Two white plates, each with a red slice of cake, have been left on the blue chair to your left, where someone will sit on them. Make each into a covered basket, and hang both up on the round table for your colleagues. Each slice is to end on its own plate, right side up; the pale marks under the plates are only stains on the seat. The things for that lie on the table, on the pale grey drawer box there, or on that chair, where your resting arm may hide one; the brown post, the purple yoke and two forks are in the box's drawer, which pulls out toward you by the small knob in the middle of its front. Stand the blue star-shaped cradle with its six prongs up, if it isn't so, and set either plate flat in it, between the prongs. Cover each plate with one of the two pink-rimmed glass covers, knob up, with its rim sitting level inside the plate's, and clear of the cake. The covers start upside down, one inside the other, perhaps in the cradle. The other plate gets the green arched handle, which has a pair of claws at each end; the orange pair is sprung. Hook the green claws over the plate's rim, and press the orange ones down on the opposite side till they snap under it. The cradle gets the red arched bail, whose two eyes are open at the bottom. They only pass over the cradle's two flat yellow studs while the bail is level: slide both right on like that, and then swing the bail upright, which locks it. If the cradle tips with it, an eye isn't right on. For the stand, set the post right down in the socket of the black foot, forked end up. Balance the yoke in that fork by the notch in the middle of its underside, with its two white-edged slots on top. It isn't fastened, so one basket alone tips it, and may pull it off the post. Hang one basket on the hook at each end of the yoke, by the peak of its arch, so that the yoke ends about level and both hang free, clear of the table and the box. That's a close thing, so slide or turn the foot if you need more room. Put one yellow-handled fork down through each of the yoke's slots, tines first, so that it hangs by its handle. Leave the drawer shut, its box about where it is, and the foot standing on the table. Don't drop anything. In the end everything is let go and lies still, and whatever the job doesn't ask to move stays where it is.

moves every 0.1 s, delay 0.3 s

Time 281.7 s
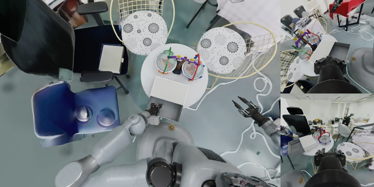C582 R645735274453551573585501553044e699661139 L535751266557572540521534408000e431659183

L498503492495493494500e503505482
L498503493496493495500
L499502491495492493500
L499504490494492493500
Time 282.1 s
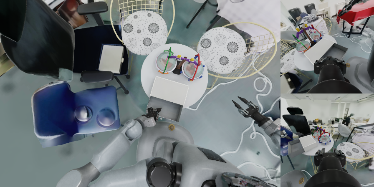C582 R645735274453551573585501553044e699661139 L534754260560569540540518410000e432659174

L499503495496495496500
L499502496497496497500
L499501496497496497500
L498502495497495497500
